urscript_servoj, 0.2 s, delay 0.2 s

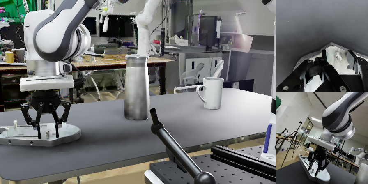R joints 54 40 0 -101 1 140 60, 375 531 35, -2 -3 -100, 12 99 -3, 45. Camera -591 623 338, 92 -35 -19, -36 -93 0
servoj([0.9494, 0.6946, 0.0077, -1.7694, 0.0128, 2.4449, 1.0516])
rq_move(124)

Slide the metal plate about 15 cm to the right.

servoj([0.9527, 0.6854, 0.0071, -1.7899, 0.0117, 2.4870, 1.0549])
rq_move(249)
